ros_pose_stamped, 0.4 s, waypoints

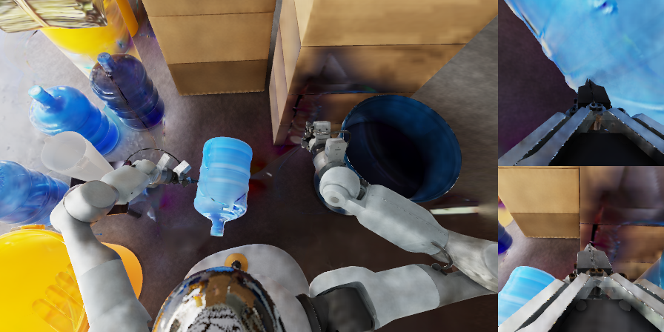R 507 -336 634, 88 -10 -46, -12 -99 0, 0. L 521 115 207, 0 -54 -84, -79 -52 33, 0. Camera 141 -37 1352, 33 -9 -94, -22 -98 2
right_pose: {position: {x: 0.5075, y: -0.3363, z: 0.6336}, orientation: {x: 0.852, y: -0.049, z: 0.520, w: 0.032}}
right_gripper: {position: 0.0000}
left_pose: {position: {x: 0.5212, y: 0.1151, z: 0.2069}, orientation: {x: 0.864, y: -0.418, z: 0.124, w: 0.252}}
left_gripper: {position: 0.0000}

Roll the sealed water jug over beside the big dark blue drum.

right_pose: {position: {x: 0.5072, y: -0.3377, z: 0.6322}, orientation: {x: 0.853, y: -0.050, z: 0.518, w: 0.032}}
left_pose: {position: {x: 0.5197, y: 0.1102, z: 0.2088}, orientation: {x: 0.864, y: -0.418, z: 0.124, w: 0.253}}
